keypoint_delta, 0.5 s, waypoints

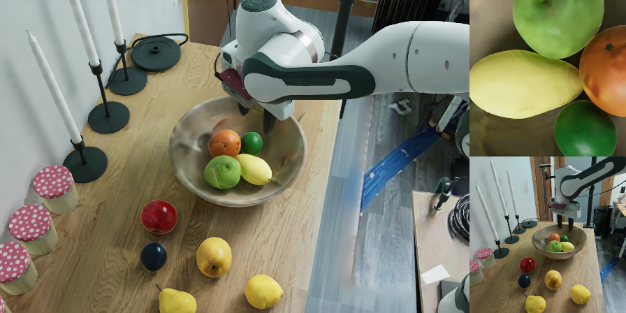R 46 959 817, 1 100 -1, -67 1 75, 68. Camera 1087, 0 80 59, 100 0 0

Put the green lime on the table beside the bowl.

R491564484496501505500500497
